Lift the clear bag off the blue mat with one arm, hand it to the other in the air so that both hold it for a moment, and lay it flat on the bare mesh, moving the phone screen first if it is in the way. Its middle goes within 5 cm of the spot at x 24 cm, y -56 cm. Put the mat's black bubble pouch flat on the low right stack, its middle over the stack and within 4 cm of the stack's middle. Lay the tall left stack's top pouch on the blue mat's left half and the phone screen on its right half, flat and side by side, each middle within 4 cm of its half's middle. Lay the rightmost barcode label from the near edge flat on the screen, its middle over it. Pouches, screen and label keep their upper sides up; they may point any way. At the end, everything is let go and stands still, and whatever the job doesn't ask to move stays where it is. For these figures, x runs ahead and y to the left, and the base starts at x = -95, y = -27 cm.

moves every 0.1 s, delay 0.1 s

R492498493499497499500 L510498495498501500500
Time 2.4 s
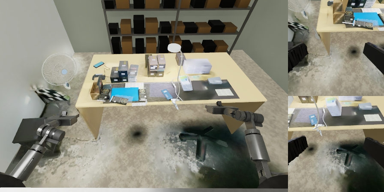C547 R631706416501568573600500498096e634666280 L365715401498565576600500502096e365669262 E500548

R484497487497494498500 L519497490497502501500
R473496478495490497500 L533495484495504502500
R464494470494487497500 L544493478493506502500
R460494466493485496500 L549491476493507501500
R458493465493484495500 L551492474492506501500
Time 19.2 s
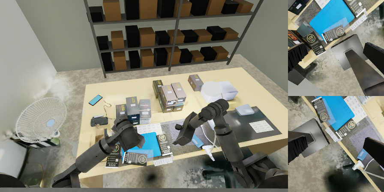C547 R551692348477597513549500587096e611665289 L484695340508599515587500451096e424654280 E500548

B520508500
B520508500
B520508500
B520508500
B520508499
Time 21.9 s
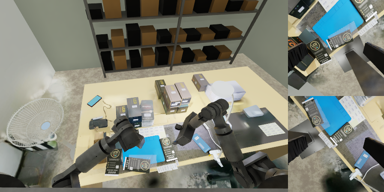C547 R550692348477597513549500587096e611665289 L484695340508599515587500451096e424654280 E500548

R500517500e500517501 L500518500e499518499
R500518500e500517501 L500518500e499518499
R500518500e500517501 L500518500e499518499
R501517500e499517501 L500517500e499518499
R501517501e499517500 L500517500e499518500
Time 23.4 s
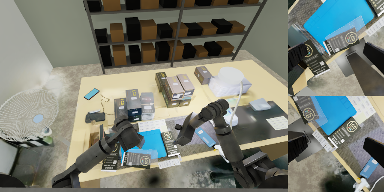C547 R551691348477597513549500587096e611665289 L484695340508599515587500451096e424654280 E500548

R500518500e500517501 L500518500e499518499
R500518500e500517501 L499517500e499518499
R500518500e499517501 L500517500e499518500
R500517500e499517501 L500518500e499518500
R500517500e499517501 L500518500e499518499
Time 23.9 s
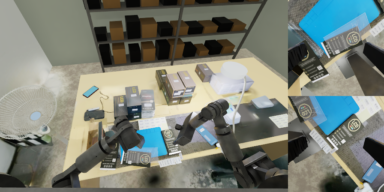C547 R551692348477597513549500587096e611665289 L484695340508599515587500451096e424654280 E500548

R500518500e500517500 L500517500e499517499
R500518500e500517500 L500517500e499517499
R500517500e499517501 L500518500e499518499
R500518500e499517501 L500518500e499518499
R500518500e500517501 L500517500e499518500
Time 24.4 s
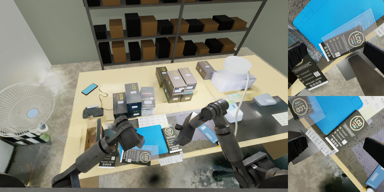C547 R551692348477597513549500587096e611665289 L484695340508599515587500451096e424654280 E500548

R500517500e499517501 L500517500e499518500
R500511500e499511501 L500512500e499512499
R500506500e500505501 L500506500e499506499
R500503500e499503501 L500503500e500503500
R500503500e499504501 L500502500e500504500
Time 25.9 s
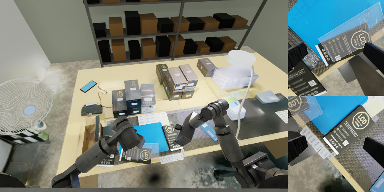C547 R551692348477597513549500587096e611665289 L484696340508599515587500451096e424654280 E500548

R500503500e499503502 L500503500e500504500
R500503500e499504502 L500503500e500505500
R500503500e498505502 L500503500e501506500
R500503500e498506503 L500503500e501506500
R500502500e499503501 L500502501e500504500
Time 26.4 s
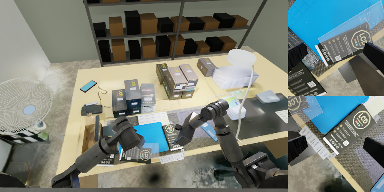C547 R551692348478597513549500587096e611665289 L484696340508599515587500451096e424654280 E500548

Re499501501 Le500501500
Re499501501 Le500501500
Re499501501 Le500501500
Re499501501 Le500502500
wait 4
L501504499500506500500
L501506498500511500500
L501510498500518501500e482505519
L502514497499525502500e477504526
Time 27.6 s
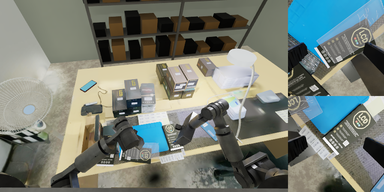C547 R551692348477597513549500587096e611665289 L485697339510599513579500439096e421655282 E500548

L500515499499528503500
L501516498499529502500
L501516497500529501500
L501516497500529502500
L501515498499527502500e489496523
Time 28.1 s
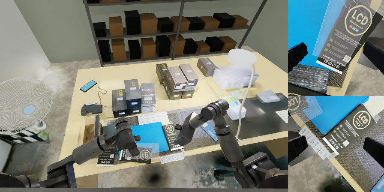C547 R551692348477597513549500587096e611665289 L486706337512599505534501406096e413656292 E500548

L501513498499525502500e490495522
L499509500500517502500
L500506500500510501500
L500503500500505500500
hold
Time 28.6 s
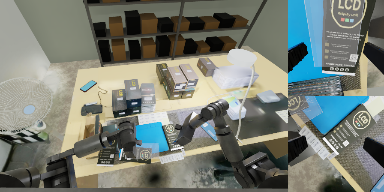C547 R551692348477597513549500587096e611665289 L487711336511599500500500400096e410654299 E500548

hold
hold
L499507500
L499512501
L499513500
L499512500
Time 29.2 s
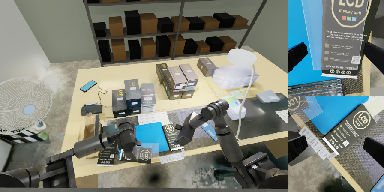C547 R551692348477597513549500587096e611665289 L487714336511599500500500400096e409654299 E500548

L499509500
L500506500
L500504500
L500503500e497499505
L500502500500500500492e497499506
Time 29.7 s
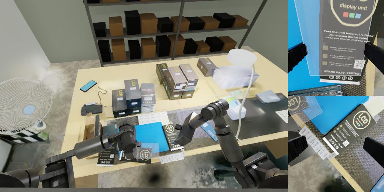C547 R551692348477597513549500587096e611665289 L487717336511599500500500400096e409655298 E500548

L499501501500500501492
hold
L500501500
hold
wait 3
L500501500500500500491
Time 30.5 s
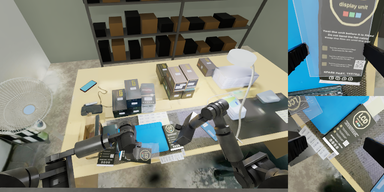C547 R551692348477597513549500587096e611665289 L487718336510599500500500400091e408654300 E500548

L500501500500500500491
L500501500500500500493
L500501500500500500494
L500501500500500500494
L500501500500500500504
hold
L500493500
L500486500
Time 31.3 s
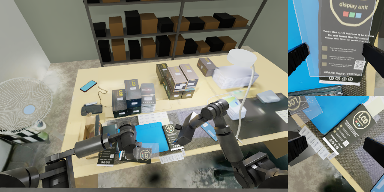C547 R551692348477597513549500587096e611665289 L487717336510599500500500400089e408654300 E500548

L500484500
L500484500
L501492500
hold
hold
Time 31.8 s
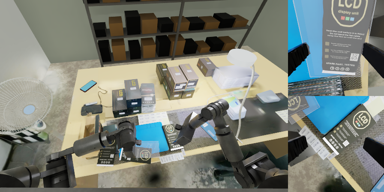C547 R551692348477597513549500587096e610665289 L486711336510599500500500400089e409653301 E500548

hold
R491504498500498500500 L497492504500499500500
R481507495500496500500 L495485507500498500500
R468510491500494501500 L490477513500497500500
R458513489500492501500 L484471519500496500500
R453515487500491501500 L477477526501495499500
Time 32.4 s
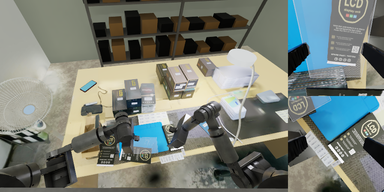C547 R540695345476596511543500590096e606665288 L483703340510599500504500400088e407652304 E500548

R449516486500491501500 L470484531501494499500
R449516485500490501500 L466489534500495500500
R449515485500490501500 L464492535500495500500
R449515485500490501500 L467494531500495500500
R449515486501490501500 L471495528500496500500
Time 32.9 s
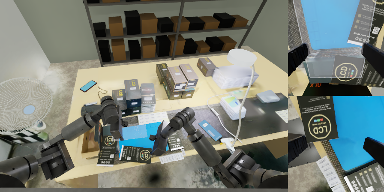C547 R512704337472596507526500597096e592662286 L465695357511599501514500401088e398650312 E500548

R454514487501491501500 L480496520
R458513487500492501500 L487498512500498500500
R470509491500495501500 L494499506
R482505495500496501500 L499500502
R492503498
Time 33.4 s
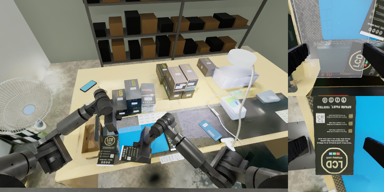C547 R491711332470595504512500599096e580657286 L457694365511599502518500402088e393649316 E500548

R498500499
hold
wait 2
R501509500
R502517500500501500500
R502517499
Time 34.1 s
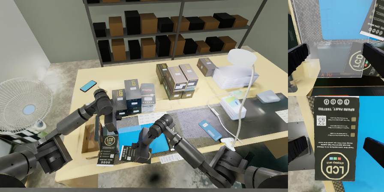C547 R490713331469595503511500599096e580657286 L457694365511599502518500402088e393649316 E500548

R501515499
R501510500
R501506500
R500503500
hold
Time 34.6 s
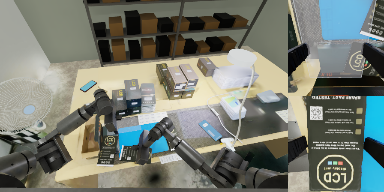C547 R490719331469595503511500599096e581658285 L457694365511599502518500402088e393649316 E500548

R500501500500500500482
R500501500500500500482
R500500500500500500492
R500500500500500500493
R500501500500500500494
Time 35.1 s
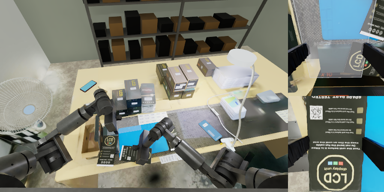C547 R490719331469595503511500599085e581658285 L457694365511599502518500402088e393649316 E500548

R500501500500500500504
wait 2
R500496500
R500492500
R500487500e501499508
R500484500e501499509
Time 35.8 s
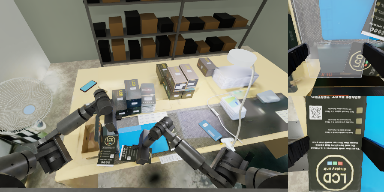C547 R490716331469595503511500599084e581657286 L457694365511599502518500402088e393649316 E500548

R500487502
R500490501
R500495500
hold
hold
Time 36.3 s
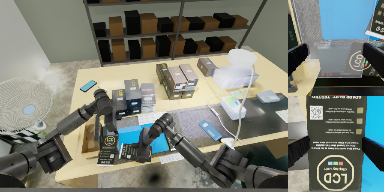C547 R490711331469595503511500599085e581657288 L457694365511599502518500402088e393649316 E500548

hold
R508498505500506500500
R517495510500511500500
R531493517500518500500
R542491523500525500500
R546494525500528500500
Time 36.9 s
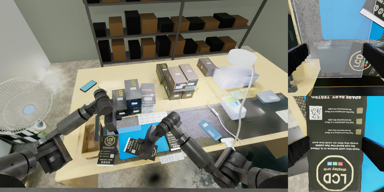C547 R500708337471595510534500594084e586660286 L458694365511599502518500402088e393649316 E500548

R548497526500529500500
R550500526500528500500
R550501526500529500500
R550502526499529499500
R550503527499528500500
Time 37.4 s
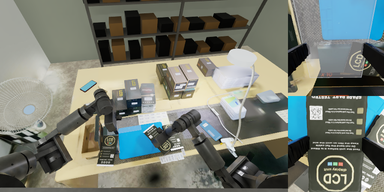C547 R528706352481595524579500561084e595664281 L458694365511599502518500402088e393649316 E500548

R547504525500527500500
R544505522500526499500
R528509515500517500500
R514513508500507500500
R507517503
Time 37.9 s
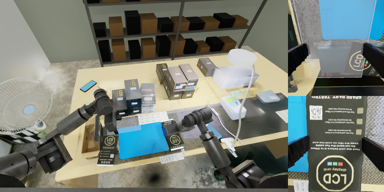C547 R548710363493595530597500522084e598665280 L458694365511599502518500402088e393649316 E500548

R502519500
R501514499
R500508500
R500504500
hold
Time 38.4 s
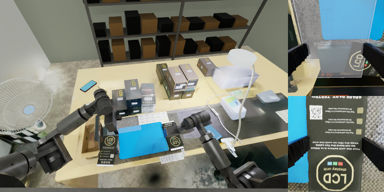C547 R549716364494595530598500521084e600665279 L458694365511599502518500402088e393649316 E500548

R500500500500500500514
R500500500500500500513
hold
hold
hold
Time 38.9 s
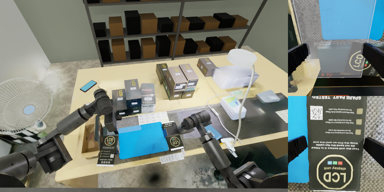C547 R549716364494595530598500521096e600665279 L458694365511599502518500402088e393649316 E500548

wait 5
R500490500
R500479500
R511478504500498500500
R522480507500496500500
R539491512500493500500
R553500515500491500500
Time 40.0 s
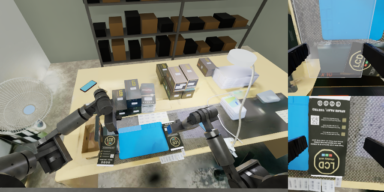C547 R556707366492595529597500526096e604665282 L458694365511599502518500402088e393649316 E500548

R558503515499491499500
R558503515499490499500
R557502515500490500500
R558503515500491499500
R558504514499491499500
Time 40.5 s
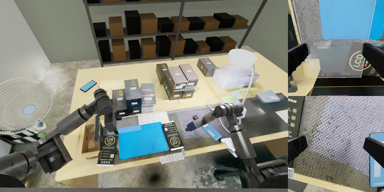C547 R587708374487596526589500545096e628666287 L458694365511599502518500402088e393649316 E500548

R557504513499491499500
R552509509500495499490
R547514504500499500490
R534513500
R522509499
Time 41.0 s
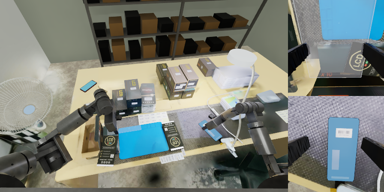C547 R614712378485596523584500554088e646663287 L458694365511599502518500402089e393649316 E500548

R510505499
R502502500 L500500500500500500490
hold
L500501500500500500504
hold
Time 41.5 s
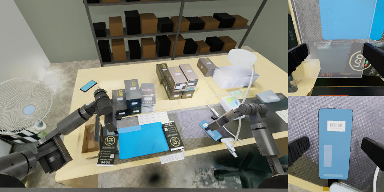C547 R618714378485596523584500554088e649663286 L458694365511599502518500402089e393649316 E500548

R501507498 L500500499500500500490
R502514496500502500500 L500500499
R502513495499502500494 L500501500500500500504
R501511495499500500494
R500507497500500500493 L500500500500500500490
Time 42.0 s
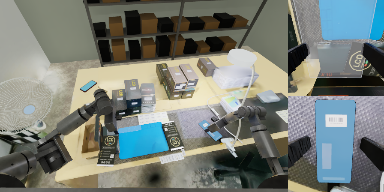C547 R618718377486596523585500552084e649663284 L458694365511599502518500402089e393649316 E500548

R500505497500500500494
R500503498 L500501500500500500504
R500502499
R500501500500500500492 L500500500500500500490
R500501500500500500492
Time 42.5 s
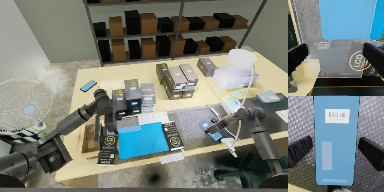C547 R619720376486596523585500553076e649663282 L458694365511599502518500402089e393649316 E500548

R500502500 L500500500500500500504
hold
L500501500500500500490
hold
L499500500500500500504
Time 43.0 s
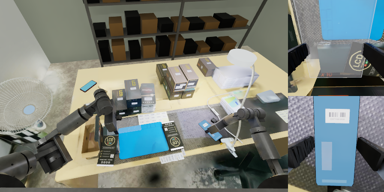C547 R619720376486596523585500553072e649663282 L458694365511599502518500402089e393649316 E500548

hold
L500501500500500500490
hold
L500500500500500500504
hold
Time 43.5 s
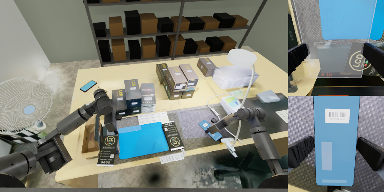C547 R619720376486596523585500553072e649663282 L457694365511599502518500402089e393649316 E500548

R500501499500500500494 L500501500500500500490
R500501499500500500494
R500501500500500500494 L500500500500500500504
R500501500500500500505
R496500501 L500501500500500500490
